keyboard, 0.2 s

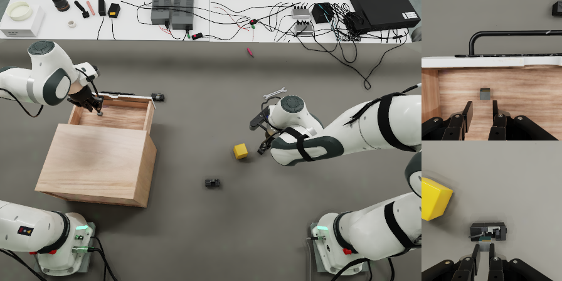R 260 1003 401, 1 100 1, 71 -2 70, 16. L -467 898 516, 1 100 0, 100 -1 -8, 30. Camera 1074, 1 92 39, 100 -1 0

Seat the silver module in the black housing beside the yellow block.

R> x16
